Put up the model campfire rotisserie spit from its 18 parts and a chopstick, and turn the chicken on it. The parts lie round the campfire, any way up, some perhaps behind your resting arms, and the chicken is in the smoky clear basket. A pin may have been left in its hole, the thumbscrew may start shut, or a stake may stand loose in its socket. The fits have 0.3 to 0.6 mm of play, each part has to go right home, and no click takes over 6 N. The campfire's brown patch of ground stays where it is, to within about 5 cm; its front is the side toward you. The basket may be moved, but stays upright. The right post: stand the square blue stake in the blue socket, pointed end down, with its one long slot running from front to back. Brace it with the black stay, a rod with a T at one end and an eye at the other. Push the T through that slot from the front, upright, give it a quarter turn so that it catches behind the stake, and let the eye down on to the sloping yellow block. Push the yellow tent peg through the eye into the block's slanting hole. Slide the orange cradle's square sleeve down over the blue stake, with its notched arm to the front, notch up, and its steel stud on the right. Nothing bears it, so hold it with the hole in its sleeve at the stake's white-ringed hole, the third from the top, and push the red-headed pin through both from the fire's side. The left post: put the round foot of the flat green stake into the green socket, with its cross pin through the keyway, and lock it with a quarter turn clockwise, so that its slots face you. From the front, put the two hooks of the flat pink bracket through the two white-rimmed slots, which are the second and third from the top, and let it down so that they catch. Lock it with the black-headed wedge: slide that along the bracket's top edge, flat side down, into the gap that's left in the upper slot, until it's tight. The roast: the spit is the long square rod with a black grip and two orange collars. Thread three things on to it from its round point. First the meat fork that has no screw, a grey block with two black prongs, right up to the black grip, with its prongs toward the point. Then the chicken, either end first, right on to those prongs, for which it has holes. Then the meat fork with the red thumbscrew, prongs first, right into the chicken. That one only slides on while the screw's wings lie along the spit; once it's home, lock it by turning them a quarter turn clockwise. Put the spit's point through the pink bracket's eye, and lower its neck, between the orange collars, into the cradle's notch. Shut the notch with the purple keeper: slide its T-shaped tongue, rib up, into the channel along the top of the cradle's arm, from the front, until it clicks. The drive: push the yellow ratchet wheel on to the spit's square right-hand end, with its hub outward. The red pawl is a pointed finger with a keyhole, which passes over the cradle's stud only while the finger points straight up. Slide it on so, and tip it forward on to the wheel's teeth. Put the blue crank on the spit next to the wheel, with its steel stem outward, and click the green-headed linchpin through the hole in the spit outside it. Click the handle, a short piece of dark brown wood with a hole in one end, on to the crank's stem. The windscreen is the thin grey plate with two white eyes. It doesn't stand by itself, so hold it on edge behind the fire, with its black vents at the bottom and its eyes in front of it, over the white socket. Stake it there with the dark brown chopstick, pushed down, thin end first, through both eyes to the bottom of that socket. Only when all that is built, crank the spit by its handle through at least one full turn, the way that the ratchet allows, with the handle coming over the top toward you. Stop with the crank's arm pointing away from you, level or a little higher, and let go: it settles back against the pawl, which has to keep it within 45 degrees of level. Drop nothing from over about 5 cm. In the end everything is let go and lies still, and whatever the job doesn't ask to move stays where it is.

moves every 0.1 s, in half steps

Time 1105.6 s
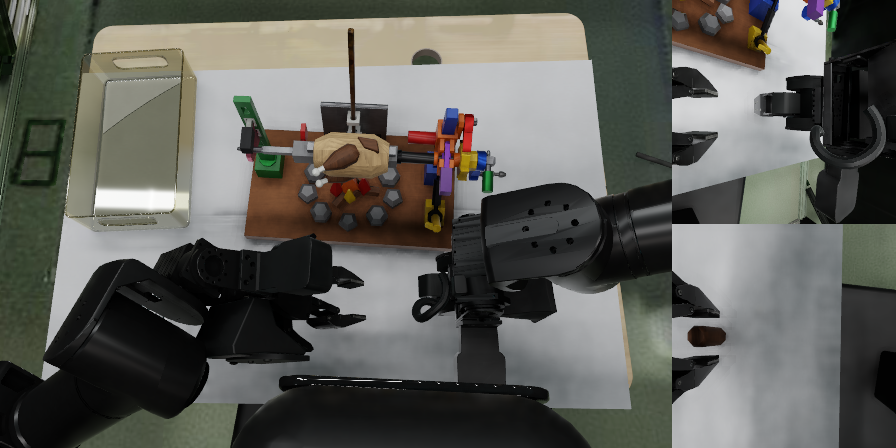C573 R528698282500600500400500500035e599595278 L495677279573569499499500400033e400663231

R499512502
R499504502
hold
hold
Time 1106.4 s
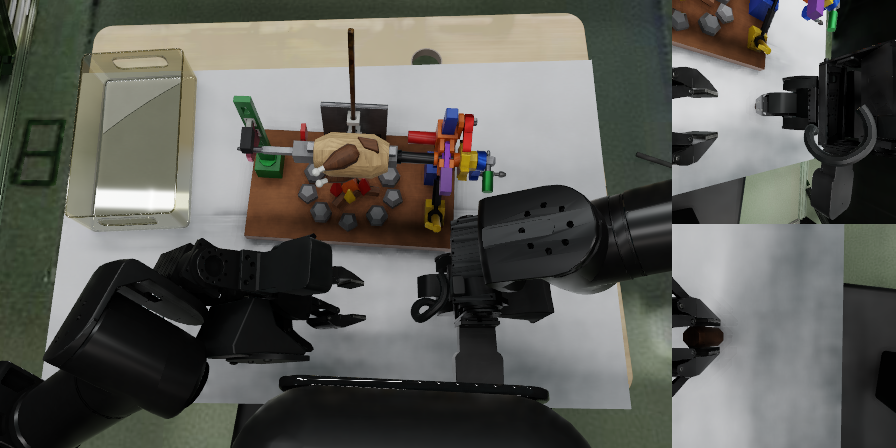C573 R528699282501600500400501500019e599595278 L495677279573569499499500400033e400663231

R500500500500500500482
R500500500500500500482
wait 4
R503478499501500503490
R503456497501500507490
R517432497504498524490
R530418496507496538490
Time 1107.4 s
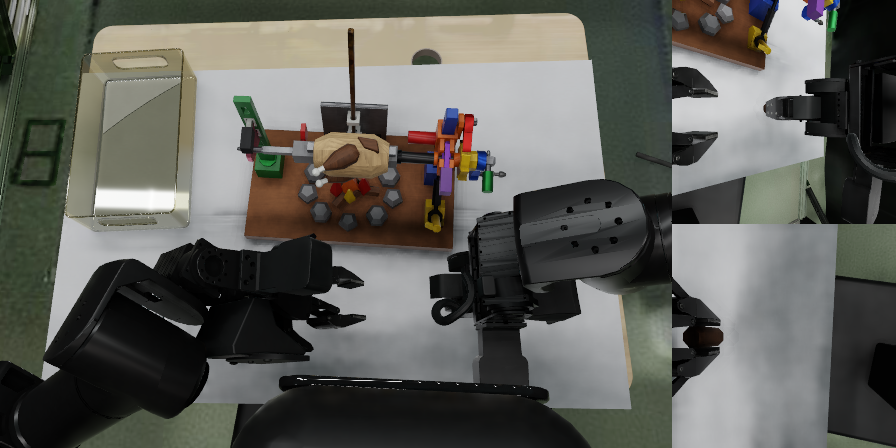C573 R529690280489599501401489498019e608593269 L495677279573569499499500400033e400663231

R543422507510498555490
R544432518513498568490
R551448532511502571490
R550460545510502573490
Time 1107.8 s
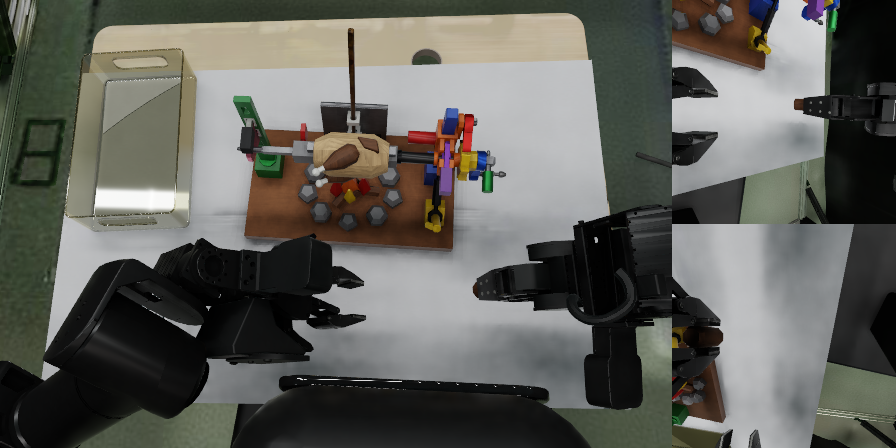C573 R536677283442581506419443491019e629597241 L495677279573569499499500400033e400663231

R552472555508502572490
R550484554507500565490
R536496537504502539490
R535504543505502537490
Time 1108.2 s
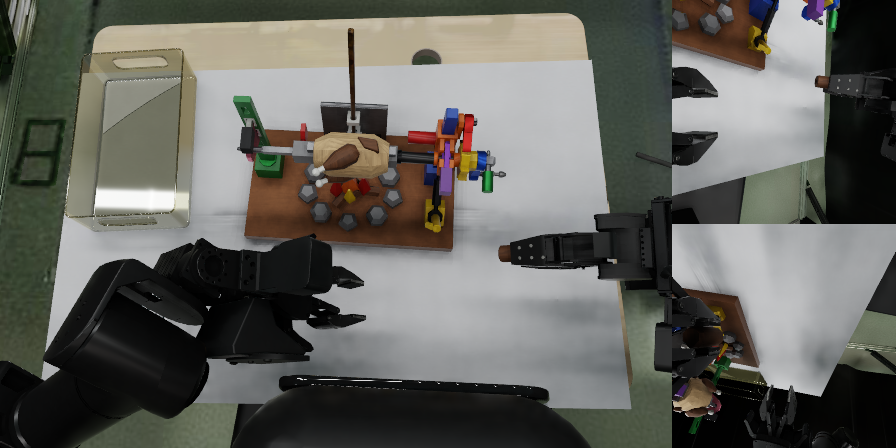C573 R543673293414550509449415486019e631602234 L495677279573569499499500400033e400663231

R522498532505498533490
R535512547504500535490
R522502534503498532490
R535522558505498533490e473530567
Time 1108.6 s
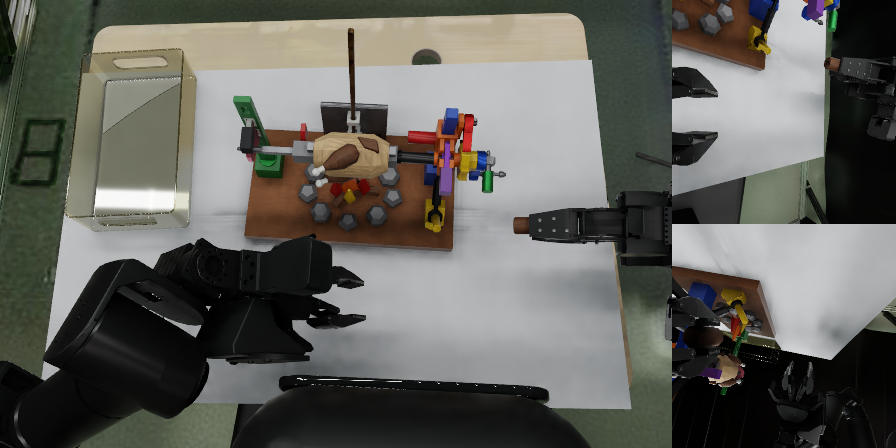C573 R549672301403524509474405482019e627603243 L495677279573569499499500400033e400663231

R538516584507496552490e450552603
R526532587505500537490
R506540564500500520490
R489520539499500511490
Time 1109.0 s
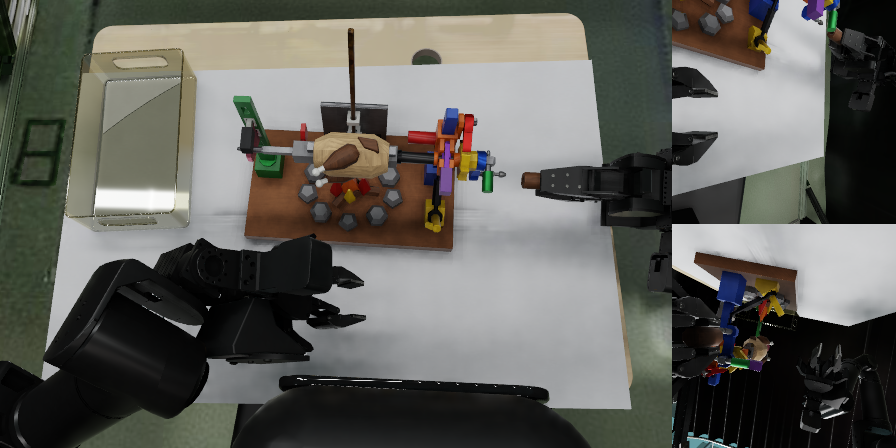C573 R552675316400499508499402479019e618611259 L495677279573569499499500400033e400663231

R482514520
R488504508
R496500505
hold
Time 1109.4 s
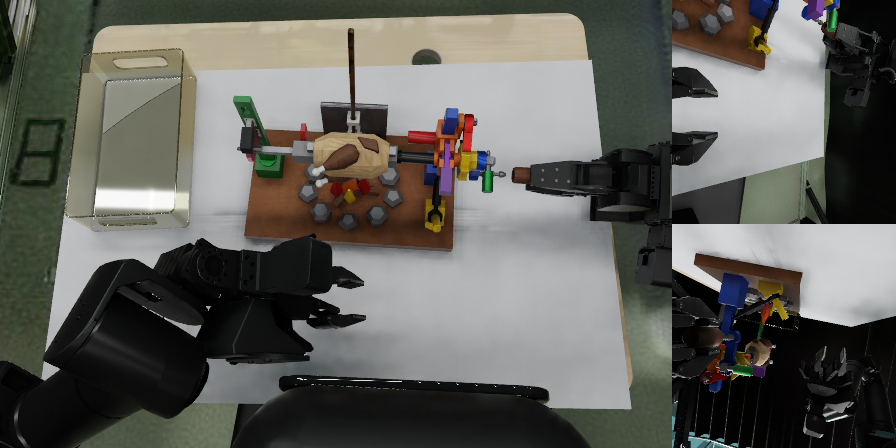C573 R550676317400499508499402479019e616613262 L495677279573569499499500400033e400663231

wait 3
R494500499497494501490
R486500498496490500490
R486500498496494500490
R489500499
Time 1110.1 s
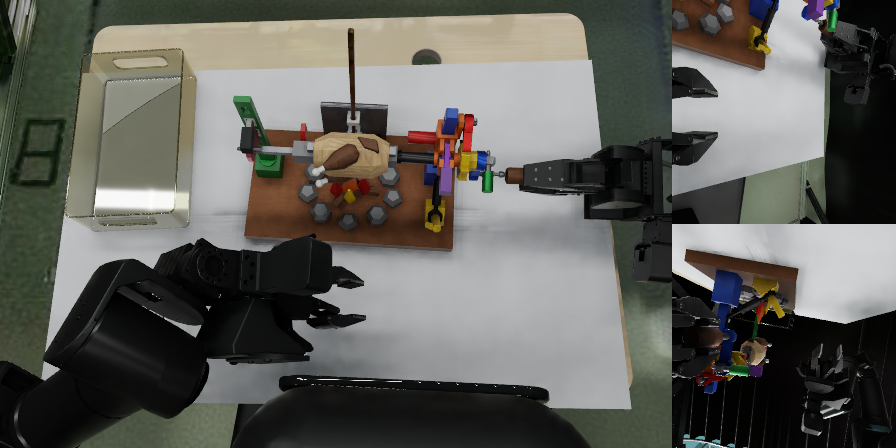C573 R548676317400499504500402481019e614613264 L495677279573569499499500400033e400663231

R491500500
R488500501
R488498501
R489498499
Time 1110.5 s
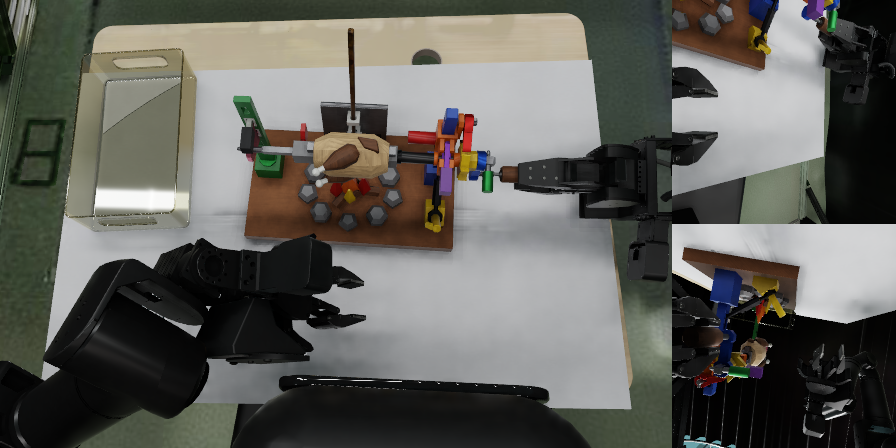C573 R546676318400499504500402481019e614613265 L495677279573569499499500400033e400663231

R492500498
R496500500
hold
hold
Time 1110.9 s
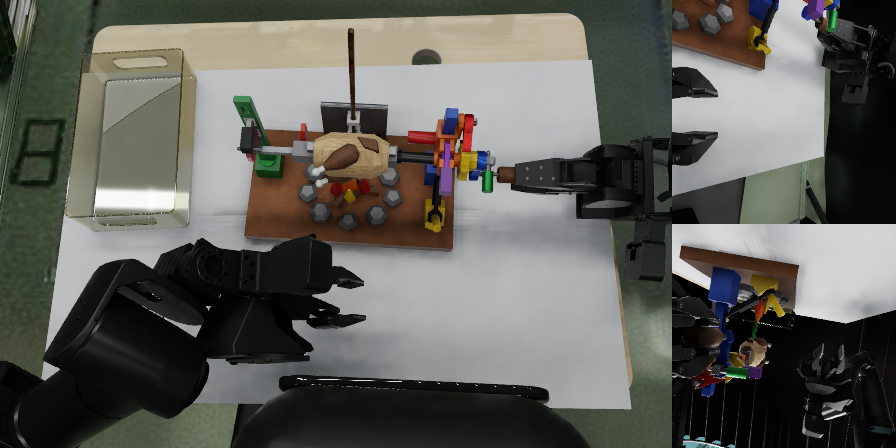C573 R545676318400499504501402481019e614613265 L495677279573569499499500400033e400663231

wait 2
R491500500501502503490
R485500500500504504490
R481500498
R483500499
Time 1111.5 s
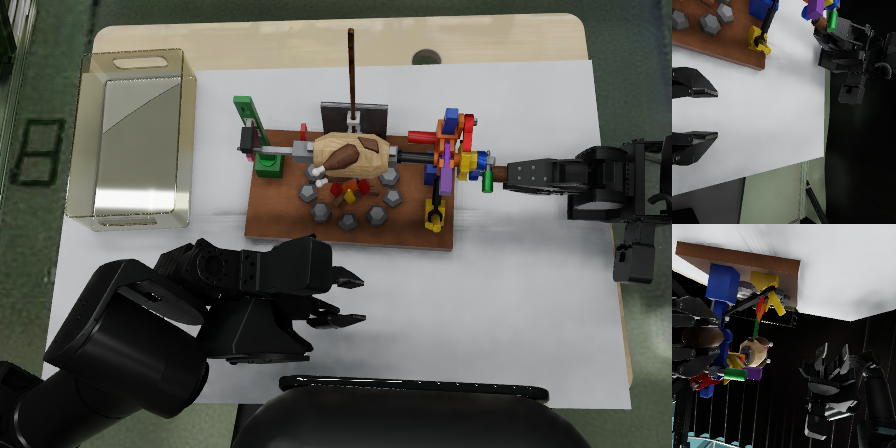C573 R543676318400497506502402481019e613614265 L495677279573569499499500400033e400663231

R482500501
R480498500
R480498500
R480498500
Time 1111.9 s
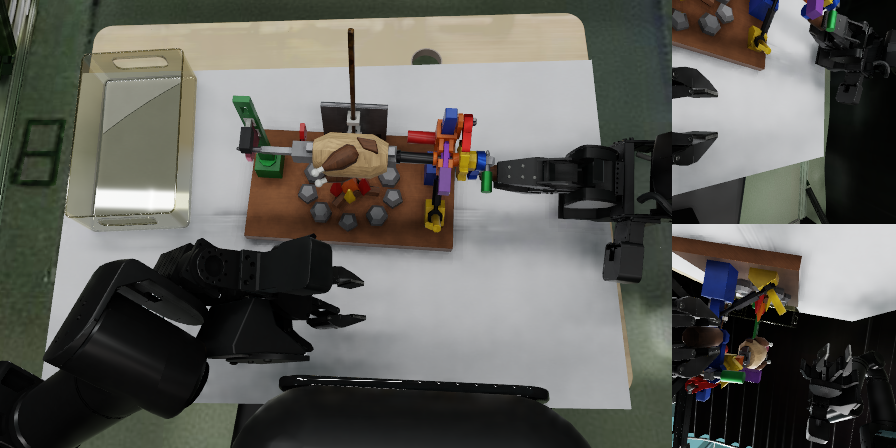C573 R539676318400497506502402481019e613614265 L495677279573569499499500400033e400663231

R483498499
R487498499
R490498498
R492498498
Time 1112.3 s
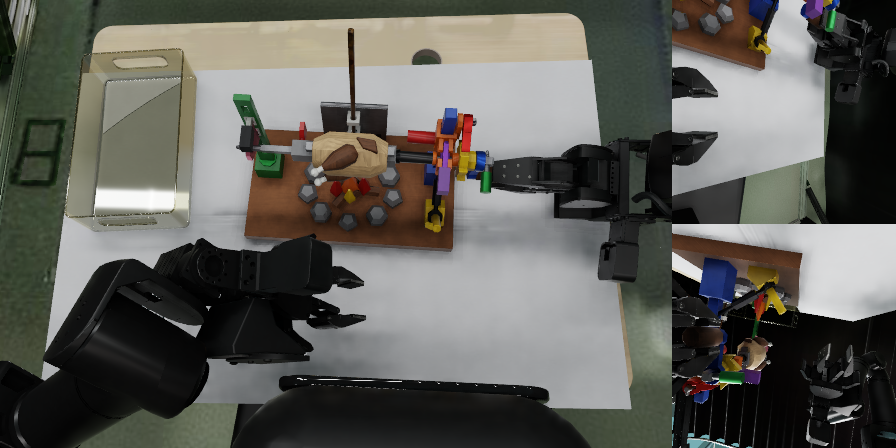C573 R538676319400497506502402481019e613614265 L495677279573569499499500400033e400663231

R497500497
R503500497
R503500497
hold
hold
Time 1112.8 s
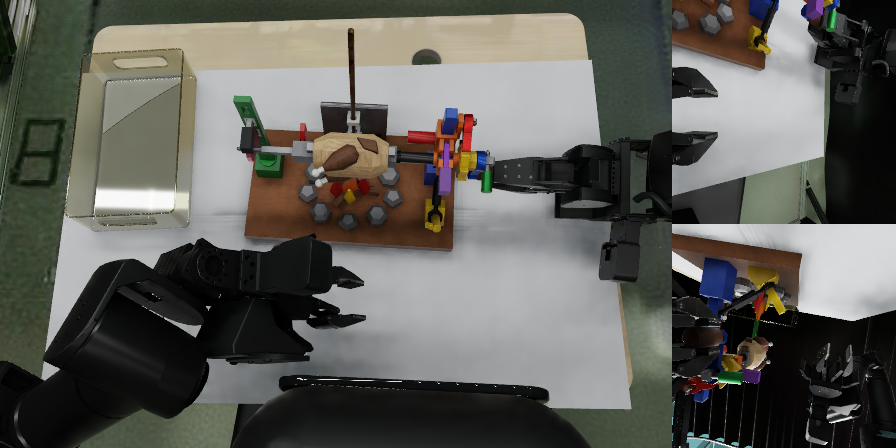C573 R539676318400497506502402481019e613614266 L495677279573569499499500400033e400663231

hold
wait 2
R500496515
R501490531
R502482538
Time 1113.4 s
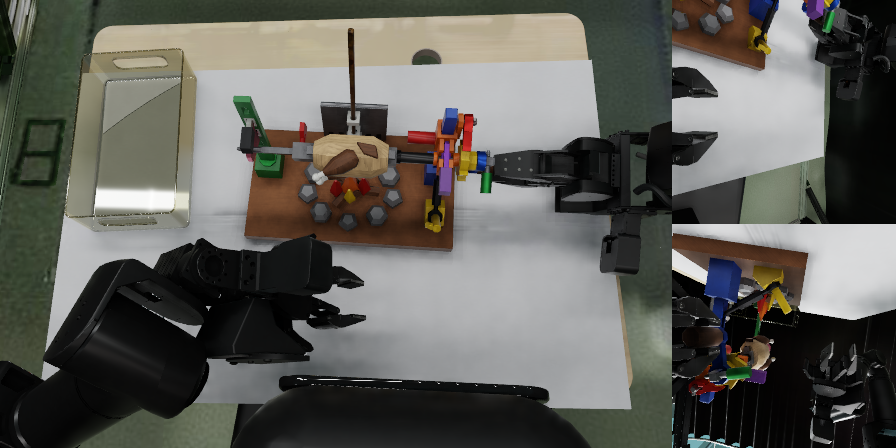C573 R539675321400497505502402482019e611614268 L495677279573569499499500400033e400663231

R502474538
R502468534
R500462529
R502458521
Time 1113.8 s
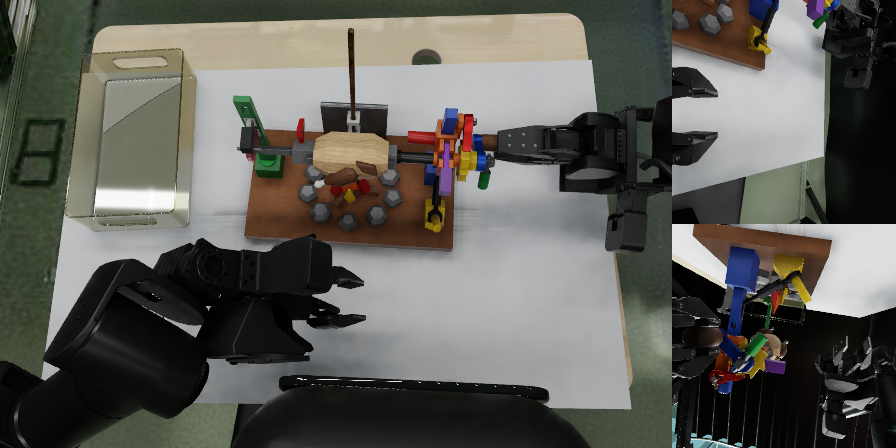C573 R539670327400497506502402482019e609612270 L495677279573569499499500400033e400663231

R500454513
R500454504
R499454497e522486481
R497456488e527488475
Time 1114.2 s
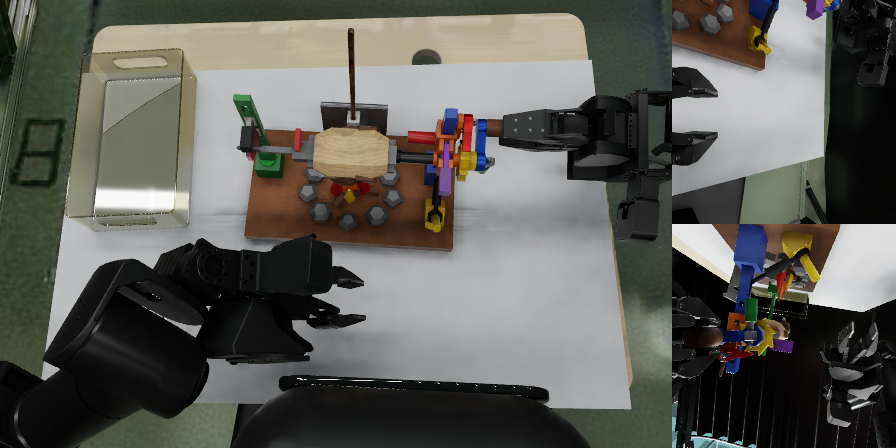C573 R540662328400498506501402482019e612609268 L495677279573569499499500400033e400663231

R496458480
R497464472
R495468467
R495478463
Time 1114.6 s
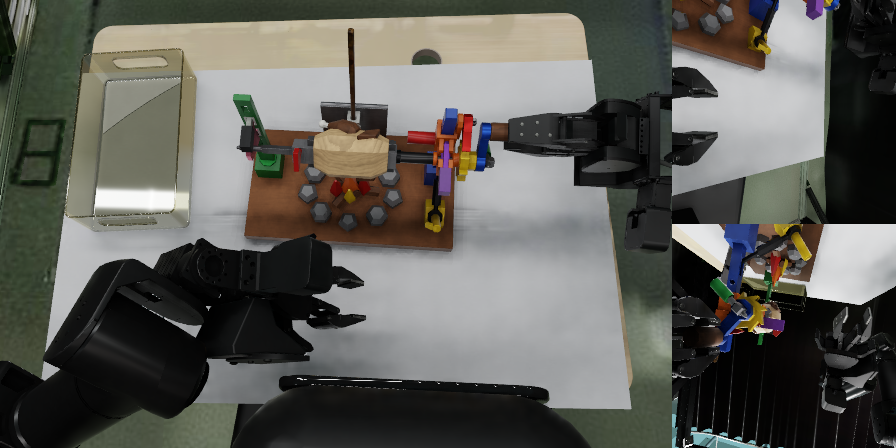C573 R539656323400497506502402481020e616606263 L495677279573569499499500400033e400663231

R494484460
R495494458
R493502457
R493512457
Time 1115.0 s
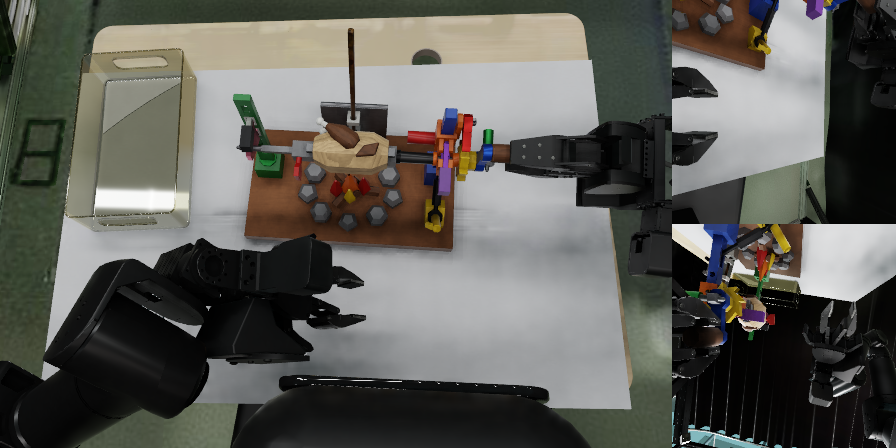C573 R539655315400497506502402481020e621606256 L495677279573569499499500400033e400663231

R494518460
R495528463
R495534467
R494538475
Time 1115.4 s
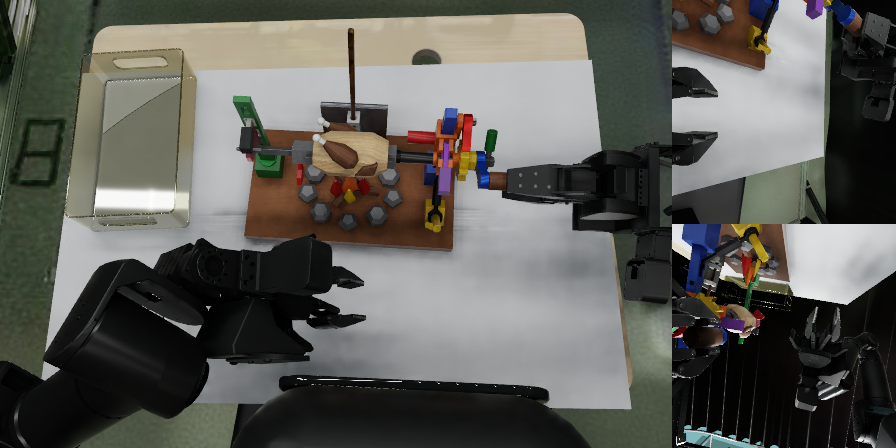C573 R538660309400497506502402481020e623607253 L495677279573569499499500400033e400663231

R495538482
R496538494
R498540499
R498540508
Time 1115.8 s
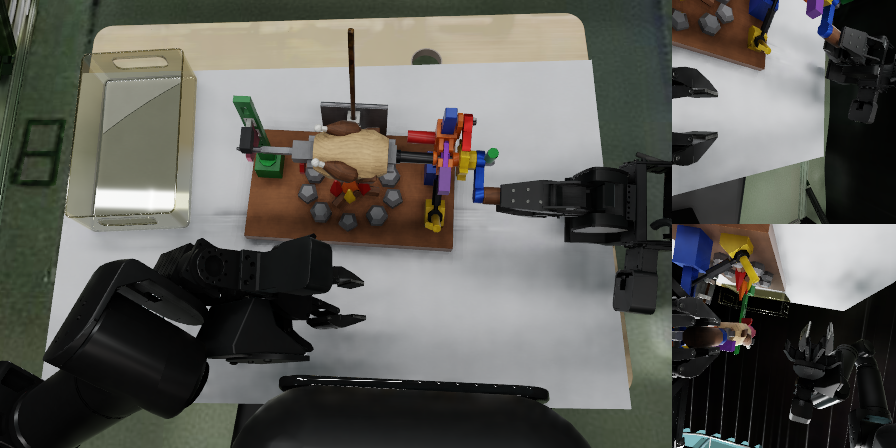C573 R538668308400497506502402481020e621610255 L495677279573569499499500400033e400663231

R498538514
R501534522
R501530527
R502522534
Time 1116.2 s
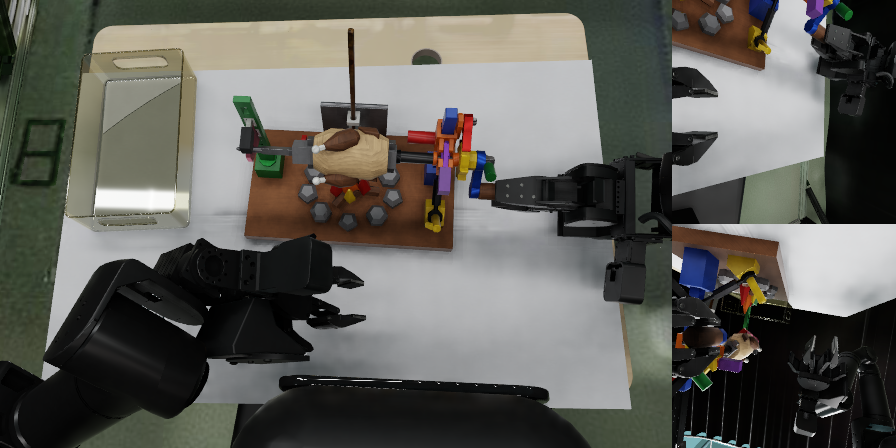C573 R538674312400497505502402481020e617613260 L495677279573569499499500400033e400663231

R500516538
R501508540
R503502541e477516520
R503492541e481512518
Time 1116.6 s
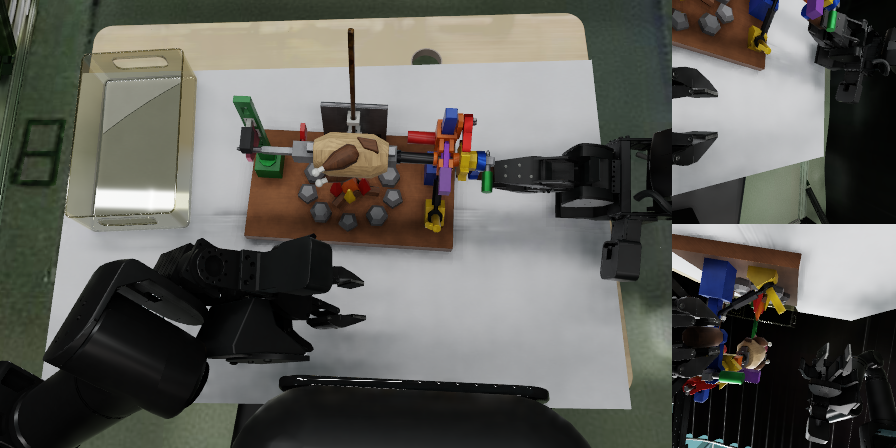C573 R539675320400497505502402482020e613616265 L495677279573569499499500400033e400663231

R501484540
R501476536
R502470534
R502462529
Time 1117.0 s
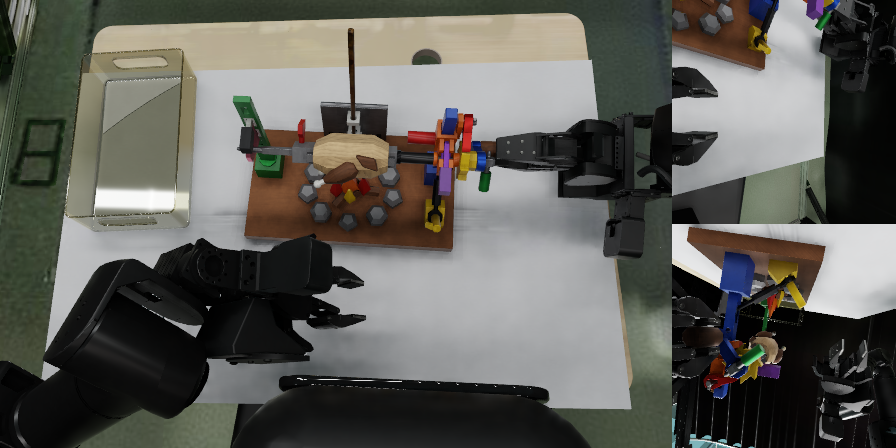C573 R539672326400497506502402482020e610615268 L495677279573569499499500400033e400663231

R500458524
R500454515
R499454506
R499468502
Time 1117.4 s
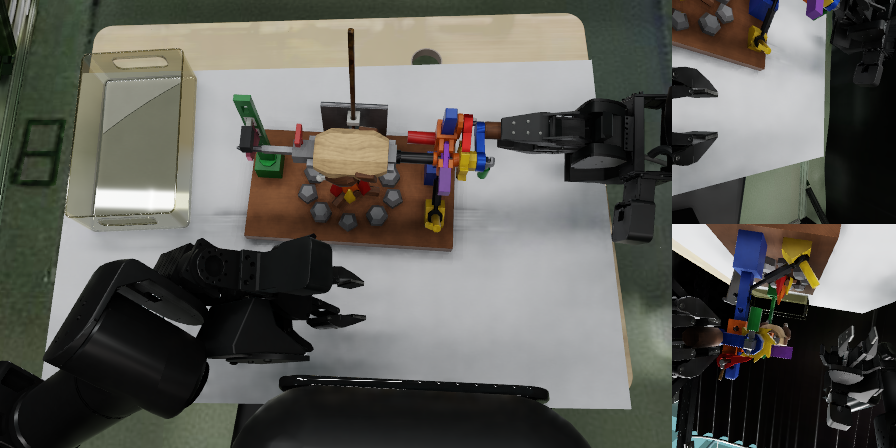C573 R540664328400497506502402482020e611612268 L495677279573569499499500400033e400663231

R499486502
R500496500
R500496500
R500496500
R500496500
R500496500
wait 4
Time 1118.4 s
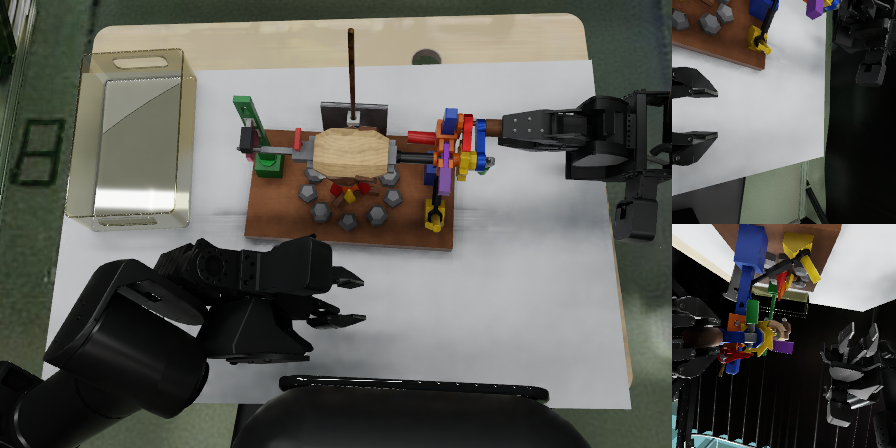C573 R540663328400497506502402481020e611611268 L495677279573569499499500400033e400663231

hold
R500500500500500500540
R500500500500500500540
R499500502500500500538
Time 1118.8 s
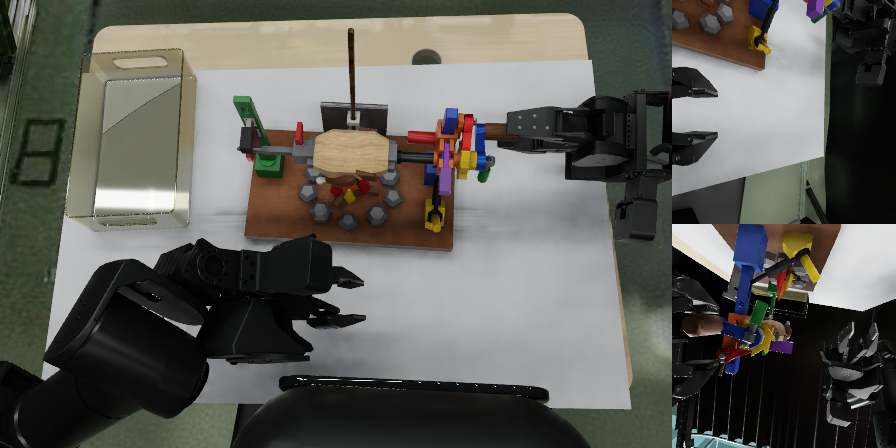C573 R539663328400497506502402481050e611611268 L495677279573569499499500400033e400663231

R499500502500500500518
R499500502500500500506
hold
hold
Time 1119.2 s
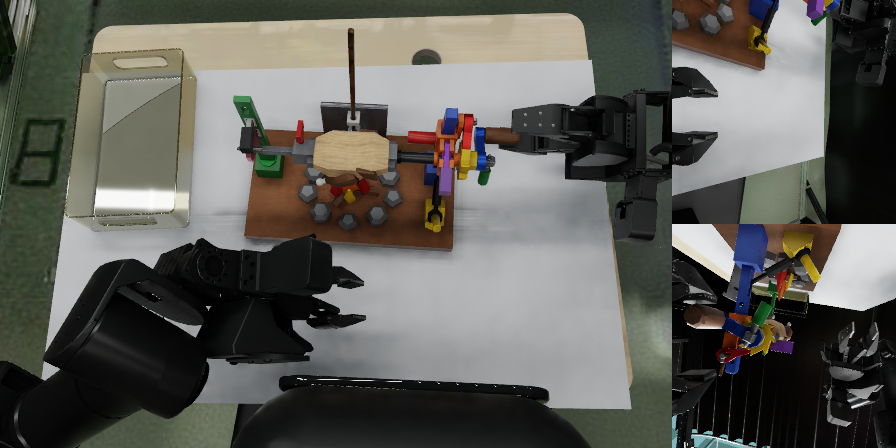C573 R539663328400497506502402481062e611611268 L495677279573569499499500400033e400663231

hold
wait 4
R512500497
R524502496
R538502498
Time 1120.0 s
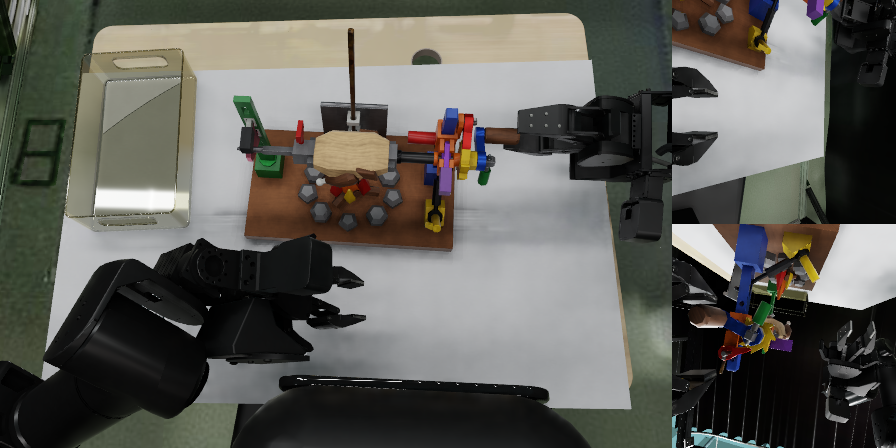C573 R542663328400496505503402481062e611611268 L495677279573569499499500400033e400663231

R545502499
R547502498
R547504498
R538504498
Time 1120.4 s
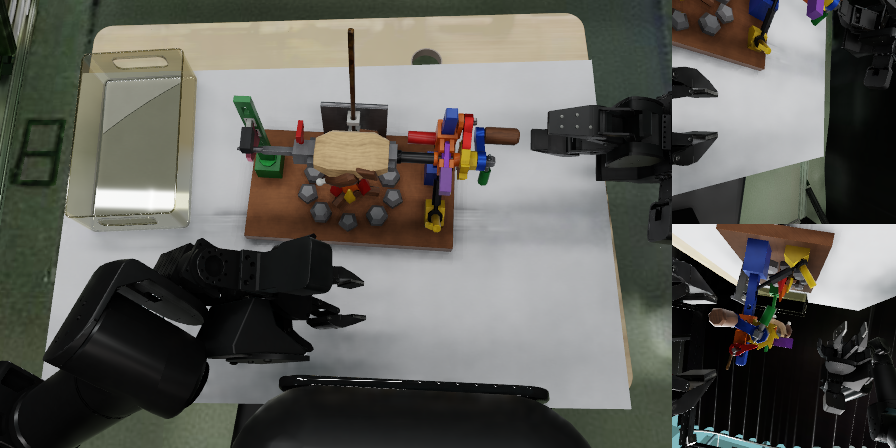C573 R550663327400496505503402481062e612611266 L495677279573569499499500400033e400663231

R531504499
R519502498
R509502500e506508492
R504502500
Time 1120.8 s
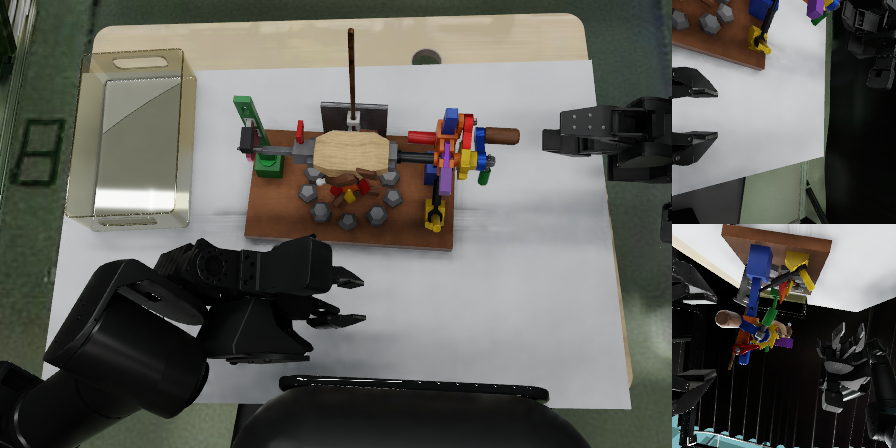C573 R553663327400497505502402481062e613611266 L495677279573569499499500400033e400663231

hold
R503504499
R503502497
R503502497
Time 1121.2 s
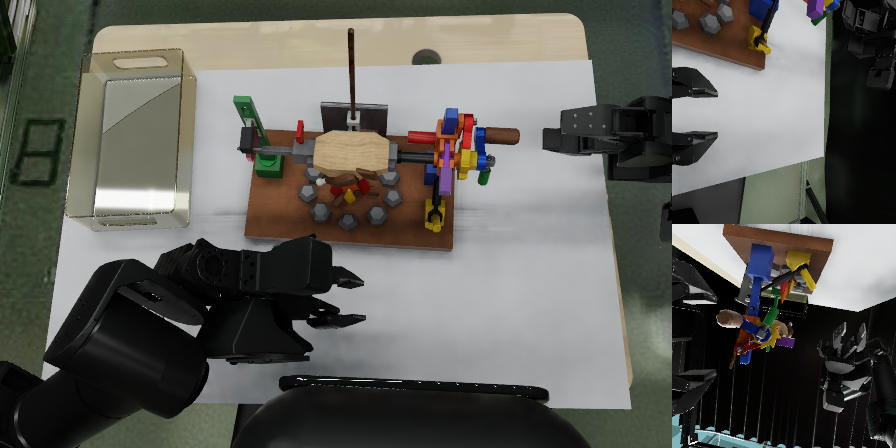C573 R553663327400496505503402481062e613612266 L495677279573569499499500400033e400663231

R503504499
R501504498
hold
hold
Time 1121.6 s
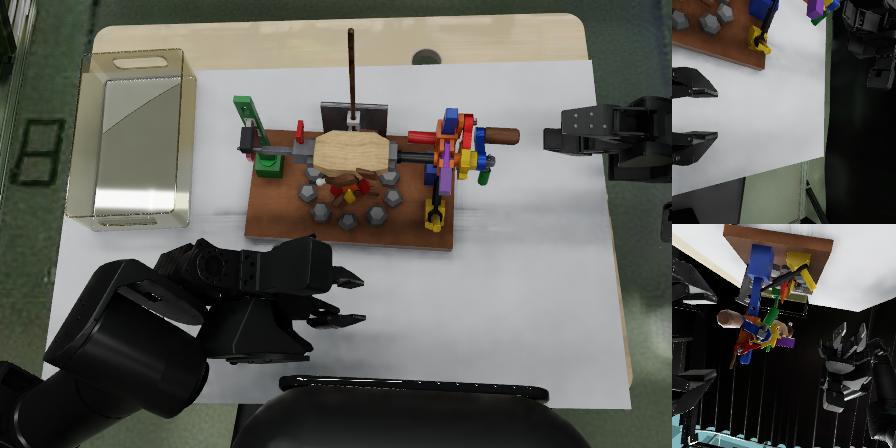C573 R553663327400496506503402481062e613612265 L495677279573569499499500400033e400663231

hold
hold
hold
hold
